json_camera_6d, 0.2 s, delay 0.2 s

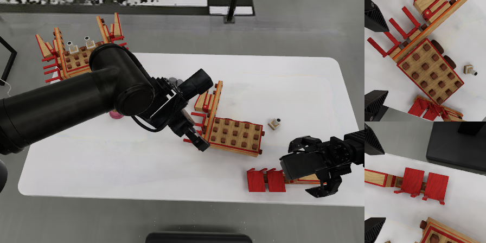R 332 142 615, 0 39 92, -24 -89 38, 103. L 54 44 657, 48 39 78, 46 65 -61, 98. Camera 740, 0 -39 -92
{"right": {"position": [0.332, 0.142, 0.615], "rotation": [-0.970, 0.224, -0.098, -0.245, -0.891, 0.381], "gripper": 0.103}, "left": {"position": [0.054, 0.044, 0.657], "rotation": [0.743, -0.657, -0.133, 0.463, 0.647, -0.606], "gripper": 0.098}}

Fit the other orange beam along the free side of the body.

{"right": {"position": [0.333, 0.141, 0.614], "rotation": [-0.969, 0.226, -0.100, -0.247, -0.892, 0.379], "gripper": 0.103}, "left": {"position": [0.095, 0.036, 0.656], "rotation": [0.890, -0.388, -0.238, 0.217, 0.821, -0.528], "gripper": 0.098}}
